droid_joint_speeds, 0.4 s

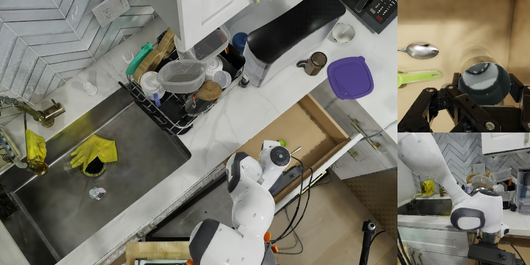R joints -31 17 0 -136 5 152 -71, 425 -252 120, -1 3 -100, -59 81 3, 69. Camera 256 -7 1642, 21 0 -98, 0 -100 0

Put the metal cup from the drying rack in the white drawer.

[-0.01, 0.00, 0.01, 0.00, 0.02, 0.00, -0.03, 0.68]
